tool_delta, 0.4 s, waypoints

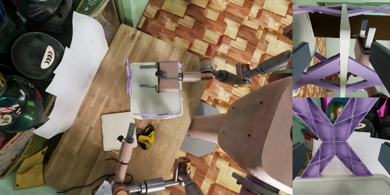R -21 753 207, -100 -2 0, 0 2 100, 78. L -71 848 -12, 23 1 97, -1 -100 2, 64. Camera 1360, -1 99 15, 100 1 0

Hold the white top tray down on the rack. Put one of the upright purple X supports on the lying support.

R498497500500499498500 L500501501500499500499
